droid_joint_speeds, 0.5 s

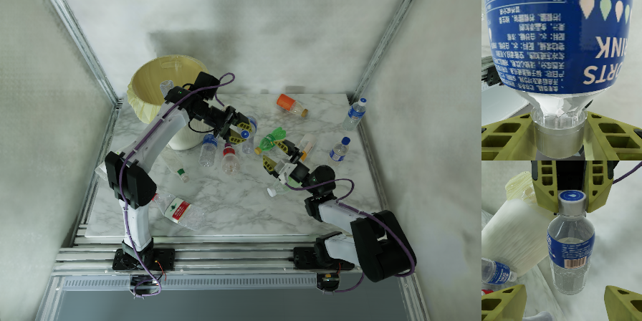R joints 20 69 14 66 -32 -41, 285 -119 254, 63 76 16, 44 -52 73, 56. L joints -29 112 117 -65 55 -66, 314 -38 307, -18 -85 -49, 43 -52 74, 29. Camera -168 -10 963, 51 -2 -86, -1 -100 1

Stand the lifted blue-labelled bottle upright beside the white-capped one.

[0.07, 0.10, 0.07, -0.03, 0.04, -0.01, 0.40, -0.02, -0.03, -0.11, 0.10, -0.06, -0.06, 1.00]
